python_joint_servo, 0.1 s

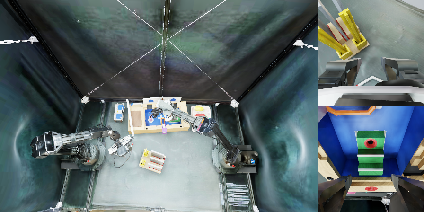R joints -31 44 -38 -17 109 -36, 281 -106 102, 4 -51 -86, 100 8 0, 64. L joints 25 -23 51 -43 56 101, -3 199 121, -44 -41 -80, -60 79 -8, 38. Camera -198 29 1249, 43 -2 -90, 2 -100 3
right.servo_j([-0.534, 0.769, -0.669, -0.291, 1.897, -0.634])
right.gripper.move(0.064)
left.servo_j([0.434, -0.400, 0.897, -0.746, 0.974, 1.769])
left.gripper.move(0.038)

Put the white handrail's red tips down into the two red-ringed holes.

right.servo_j([-0.525, 0.767, -0.670, -0.295, 1.895, -0.639])
right.gripper.move(0.065)
left.servo_j([0.506, -0.360, 0.867, -0.669, 1.102, 1.945])
